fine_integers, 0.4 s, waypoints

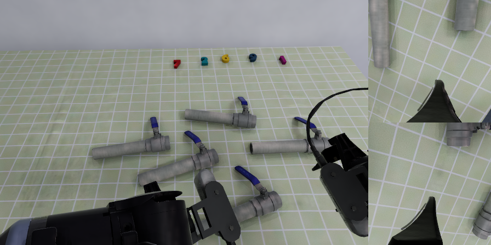R 198 -222 140, 23 12 -97, 92 31 25, 69. L 131 70 136, 27 3 -96, -91 -33 -27, 54. Camera 32 38 551, 62 0 -78, -2 -100 -2
19790,-22246,14016,17421,24514,3531,6930,13059,6969,13571,-23985,17036,-3018,5372

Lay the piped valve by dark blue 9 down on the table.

19159,-23764,15128,17502,24882,2738,6970,12938,8357,14344,-24269,17606,-2417,5374
